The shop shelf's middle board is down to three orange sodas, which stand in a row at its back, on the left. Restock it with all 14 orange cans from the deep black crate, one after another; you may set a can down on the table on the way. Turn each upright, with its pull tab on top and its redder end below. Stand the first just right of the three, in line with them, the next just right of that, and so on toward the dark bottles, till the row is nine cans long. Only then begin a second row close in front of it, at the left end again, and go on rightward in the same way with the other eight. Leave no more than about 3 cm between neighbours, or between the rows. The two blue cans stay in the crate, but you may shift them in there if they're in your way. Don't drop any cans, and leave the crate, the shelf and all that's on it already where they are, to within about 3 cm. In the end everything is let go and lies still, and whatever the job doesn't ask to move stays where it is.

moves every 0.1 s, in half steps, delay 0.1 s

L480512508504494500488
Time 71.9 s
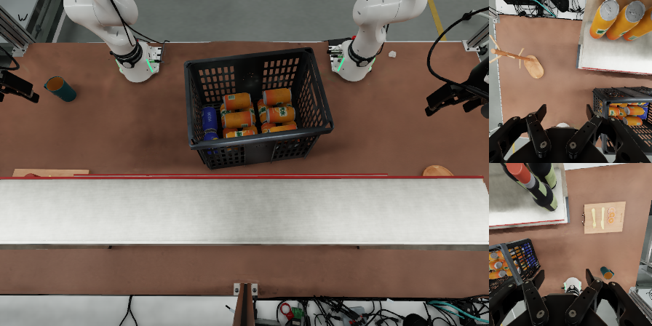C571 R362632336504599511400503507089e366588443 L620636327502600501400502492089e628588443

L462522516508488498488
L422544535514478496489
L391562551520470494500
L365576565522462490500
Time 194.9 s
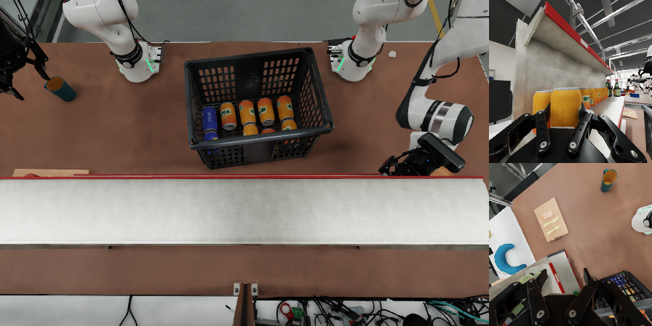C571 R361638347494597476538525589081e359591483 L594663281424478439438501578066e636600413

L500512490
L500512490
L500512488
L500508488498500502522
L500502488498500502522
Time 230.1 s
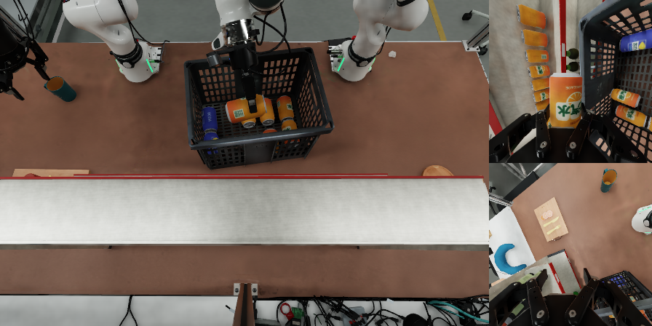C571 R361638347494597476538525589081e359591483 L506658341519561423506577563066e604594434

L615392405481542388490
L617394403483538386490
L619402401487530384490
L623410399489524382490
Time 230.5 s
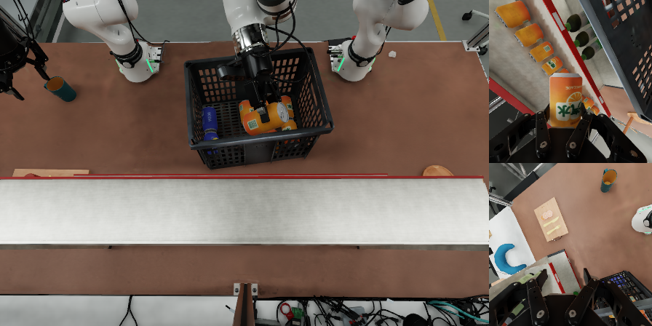C571 R361638347494597476538525589081e359591483 L518644324527539412558566547066e606593435

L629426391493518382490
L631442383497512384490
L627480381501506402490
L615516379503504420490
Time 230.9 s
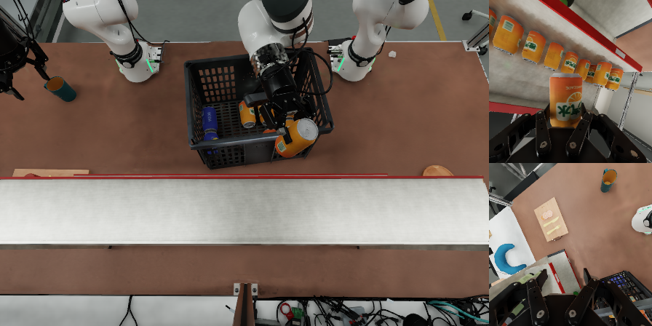C571 R361638347494597476538525589081e359591483 L535633306535515407589526538066e609593432

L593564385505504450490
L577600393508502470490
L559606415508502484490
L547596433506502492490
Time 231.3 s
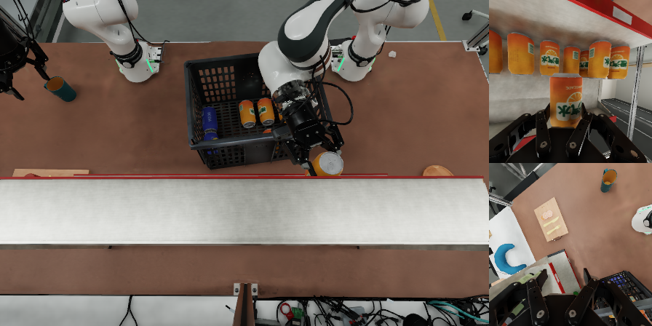C571 R361638347494597476538525589081e359591483 L550644286537507407593503537066e609596424

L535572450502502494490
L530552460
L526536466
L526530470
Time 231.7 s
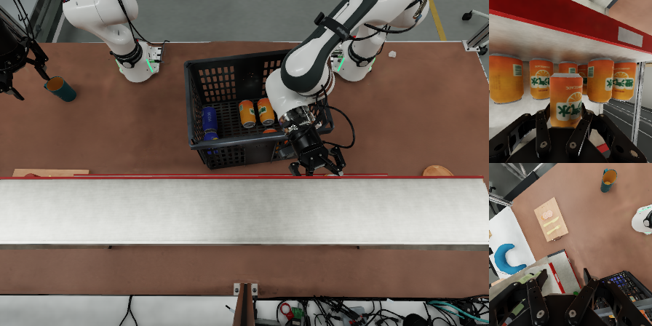C571 R361638347494597476538525589081e359591483 L553656281536507407593502537066e609600417

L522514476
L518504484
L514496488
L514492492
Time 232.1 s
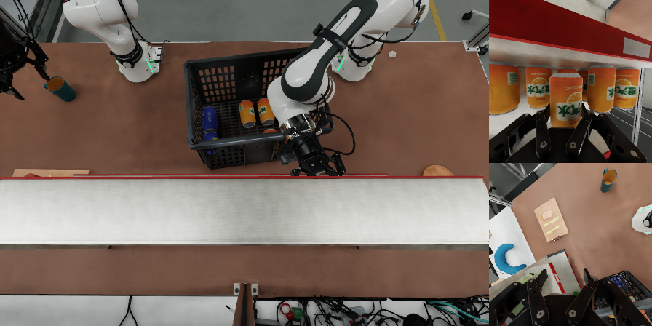C571 R361638347494597476538525589081e359591483 L555660278536507407593502537066e608602415

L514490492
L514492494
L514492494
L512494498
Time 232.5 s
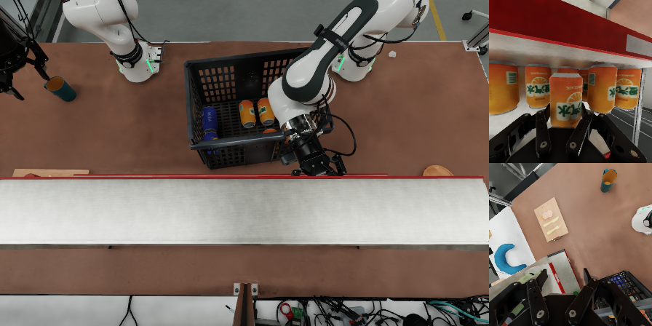C571 R361638347494597476538525589081e359591483 L555659277536507407593502536066e608602414

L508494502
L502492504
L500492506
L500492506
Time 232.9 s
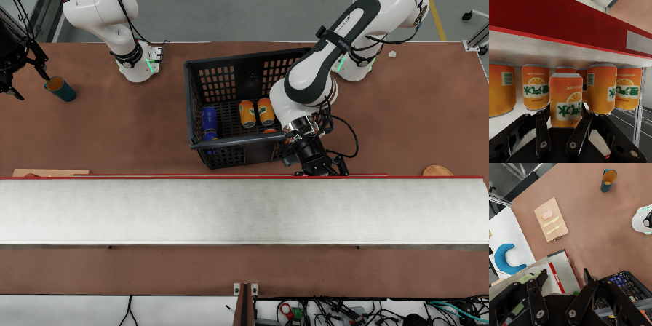C571 R361638347494597476538525589081e359591483 L556659276536507407593501536066e609602414

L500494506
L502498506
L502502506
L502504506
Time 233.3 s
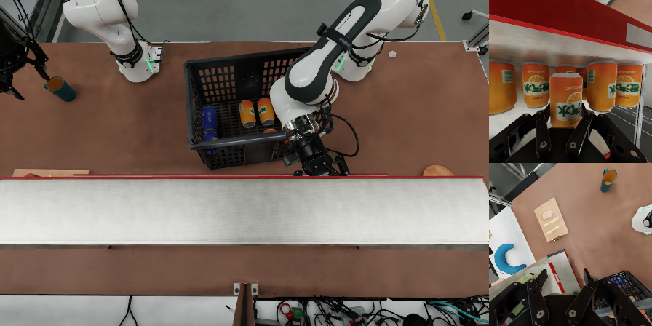C571 R361638347494597476538525589081e359591483 L556658277536507407593500536066e609601415

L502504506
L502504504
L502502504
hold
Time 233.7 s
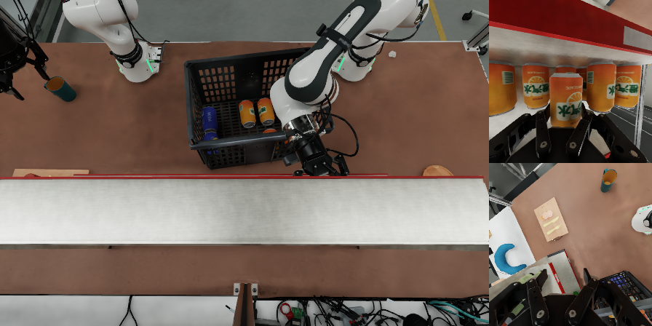C571 R361638347494597476538525589081e359591483 L556659277536507407593500536066e609601415

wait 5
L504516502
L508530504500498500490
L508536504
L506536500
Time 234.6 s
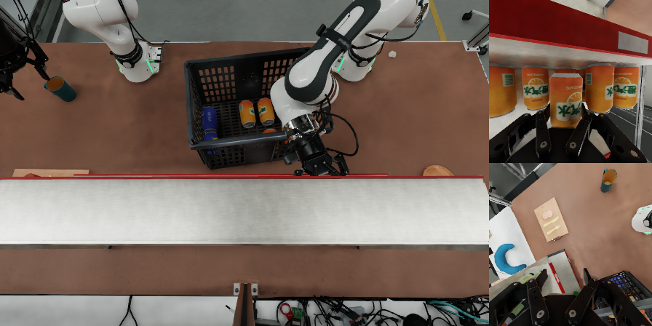C571 R361638347494597476538525589081e359591483 L557661278536508407593498536066e609601415

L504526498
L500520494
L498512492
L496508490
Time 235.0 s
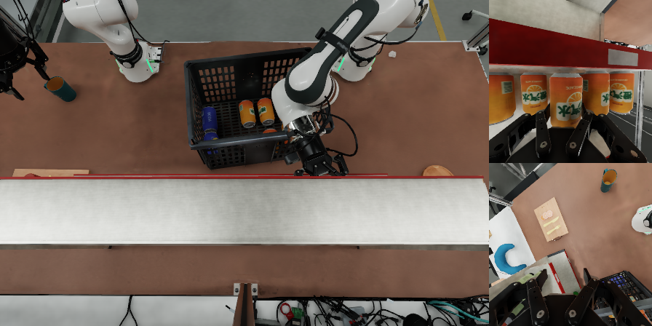C571 R361638347494597476538525589081e359591483 L558664279536508407593498536066e609601415

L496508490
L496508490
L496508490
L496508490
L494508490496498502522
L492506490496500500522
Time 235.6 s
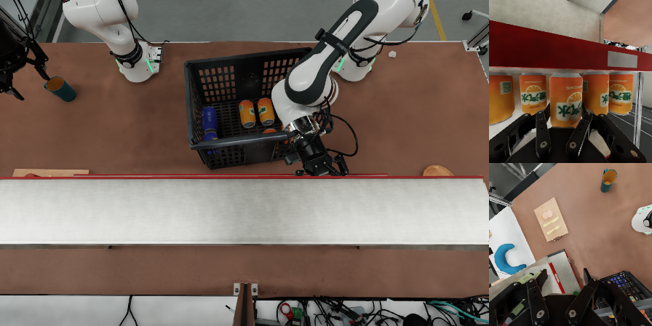C571 R361638347494597476538525589081e359591483 L558664279537508407593499537066e609601415

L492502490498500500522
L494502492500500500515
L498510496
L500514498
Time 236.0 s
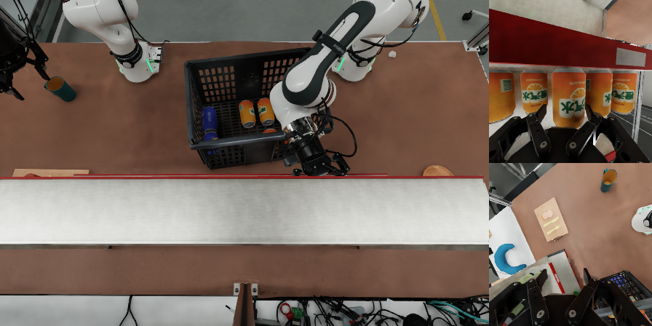C571 R361638347494597476538525589081e359591483 L557663278537506407593500537088e608602414

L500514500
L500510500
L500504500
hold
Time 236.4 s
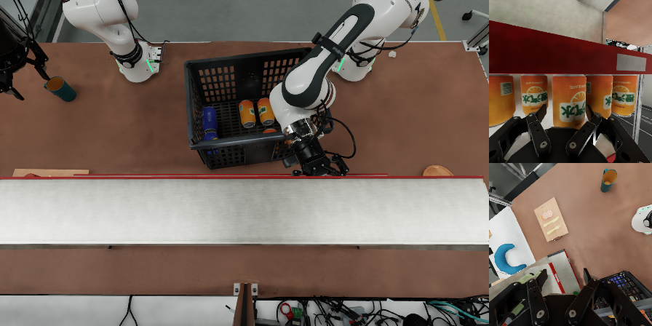C571 R361638347494597476538525589081e359591483 L557665278537506407593500537088e608602413

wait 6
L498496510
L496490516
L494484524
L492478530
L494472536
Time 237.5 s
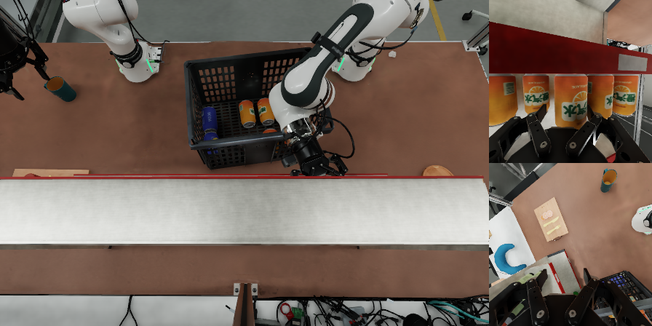C571 R361638347494597476538525589081e359591483 L555664278536506407593500536088e608602414

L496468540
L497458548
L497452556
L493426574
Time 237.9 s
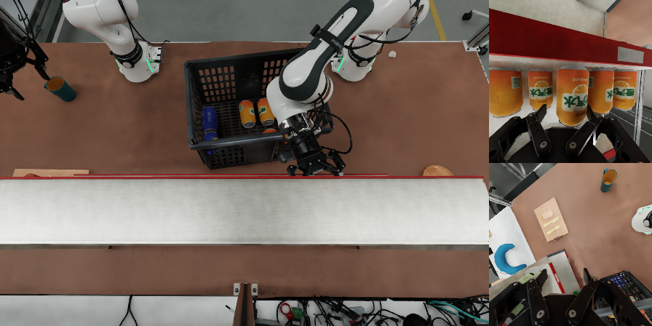C571 R361638347494597476538525589081e359591483 L553661280536507407593500536088e608601416

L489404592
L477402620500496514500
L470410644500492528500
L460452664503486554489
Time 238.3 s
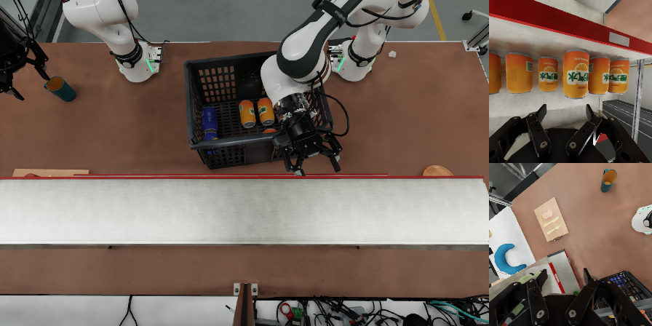C571 R361638347494597476538525589081e359591483 L547650290535510407593504536088e609597424

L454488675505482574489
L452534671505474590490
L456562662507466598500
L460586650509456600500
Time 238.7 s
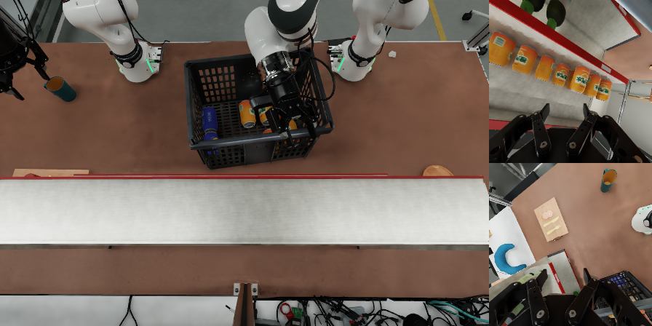C571 R361638347494597476538525589081e359591483 L535648314534529411582536543077e610592435

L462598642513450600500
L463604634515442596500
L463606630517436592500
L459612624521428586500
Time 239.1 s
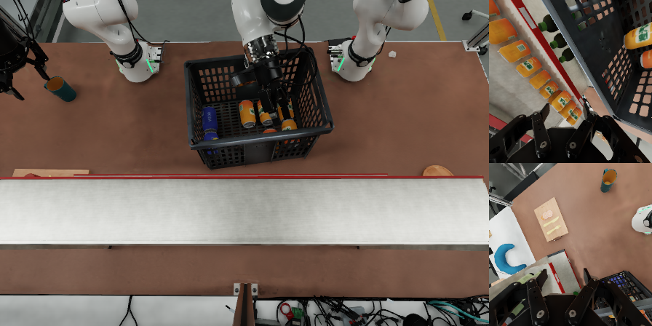C571 R361638347494597476538525589081e359591483 L526663336532555423542565563077e608592439

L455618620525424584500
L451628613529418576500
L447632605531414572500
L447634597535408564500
